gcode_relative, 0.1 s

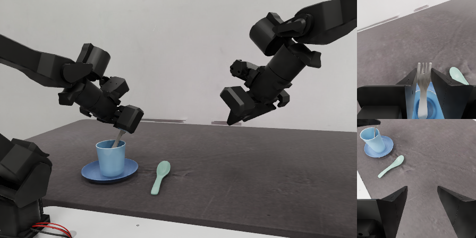R 245 -75 167, 40 50 -77, 79 -62 1, 52. L 286 226 133, 78 -23 -59, -38 -91 -14, 19. Camera -333 -52 289, 96 20 -21, 20 -98 0

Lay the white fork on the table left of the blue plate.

T1 G91 G1 X0.0 Y0.0 Z0.0 A0.0 B0.0 C0.0 S52.0
T2 G91 G1 X-0.3 Y0.5 Z5.9 A-0.2 B-0.1 C0.1 S7.4
